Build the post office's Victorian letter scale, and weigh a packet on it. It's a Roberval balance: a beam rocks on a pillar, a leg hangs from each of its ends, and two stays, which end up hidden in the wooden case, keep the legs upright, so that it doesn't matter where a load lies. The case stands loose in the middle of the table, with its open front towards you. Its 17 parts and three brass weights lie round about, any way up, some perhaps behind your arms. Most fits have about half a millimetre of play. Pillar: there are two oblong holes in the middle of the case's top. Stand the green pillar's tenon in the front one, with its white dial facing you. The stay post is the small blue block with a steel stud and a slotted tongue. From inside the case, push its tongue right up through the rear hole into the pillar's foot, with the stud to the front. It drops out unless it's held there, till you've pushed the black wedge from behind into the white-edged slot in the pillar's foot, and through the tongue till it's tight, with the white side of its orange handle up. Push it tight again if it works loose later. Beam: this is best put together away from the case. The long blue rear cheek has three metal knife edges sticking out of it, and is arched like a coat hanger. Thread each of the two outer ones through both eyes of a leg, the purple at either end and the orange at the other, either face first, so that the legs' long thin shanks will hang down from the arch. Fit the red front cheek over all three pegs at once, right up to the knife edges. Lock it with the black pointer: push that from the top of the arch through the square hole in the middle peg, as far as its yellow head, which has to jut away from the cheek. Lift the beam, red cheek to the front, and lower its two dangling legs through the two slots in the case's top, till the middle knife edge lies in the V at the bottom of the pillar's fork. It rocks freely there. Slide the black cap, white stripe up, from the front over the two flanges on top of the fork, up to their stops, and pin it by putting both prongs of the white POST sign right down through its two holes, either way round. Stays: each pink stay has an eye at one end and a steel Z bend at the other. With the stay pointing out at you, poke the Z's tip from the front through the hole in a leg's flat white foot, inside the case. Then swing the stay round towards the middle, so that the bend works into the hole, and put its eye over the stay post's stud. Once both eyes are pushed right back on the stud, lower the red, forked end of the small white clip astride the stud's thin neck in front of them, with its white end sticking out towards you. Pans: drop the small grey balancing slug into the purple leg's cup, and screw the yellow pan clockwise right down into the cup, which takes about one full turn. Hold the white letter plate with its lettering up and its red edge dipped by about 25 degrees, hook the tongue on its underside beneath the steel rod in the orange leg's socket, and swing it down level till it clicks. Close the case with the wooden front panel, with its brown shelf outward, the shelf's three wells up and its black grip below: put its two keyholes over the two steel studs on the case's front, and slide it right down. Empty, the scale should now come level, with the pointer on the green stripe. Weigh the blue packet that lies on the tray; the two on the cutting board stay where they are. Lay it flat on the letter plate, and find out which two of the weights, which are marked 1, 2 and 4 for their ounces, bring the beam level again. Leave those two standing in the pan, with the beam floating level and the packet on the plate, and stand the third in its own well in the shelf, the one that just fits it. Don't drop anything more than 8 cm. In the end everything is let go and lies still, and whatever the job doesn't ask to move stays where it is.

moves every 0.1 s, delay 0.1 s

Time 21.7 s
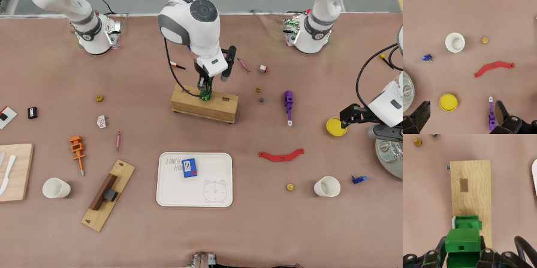C569 R502709381500600499477499403041e403606439 L609666318501600496401502517085e628596439

R499506500
R499506500
R500504500
R500503499
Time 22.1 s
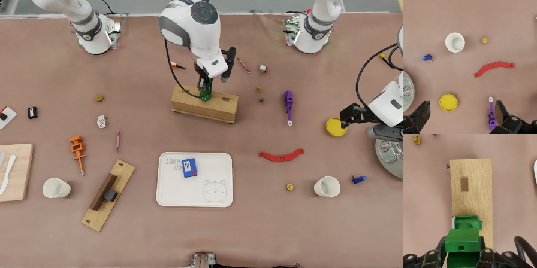C569 R502711381500600500477500403041e403606439 L609666318501600496401502517085e628596439

R500502500
R500502500
R500502500
R500502500
R500502500
R500502500
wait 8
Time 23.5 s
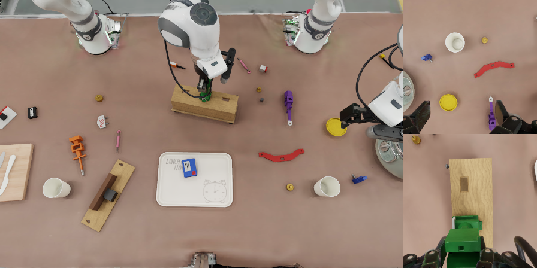C569 R502712381500600500477500403041e403606439 L609666318501600496401502517085e628596439

R500497500
R500497500
R500499500500501501490
R500501500
R500503500
R500505500
R500505500
R500505500
R500505500
R500504500
R500504500
R500503500
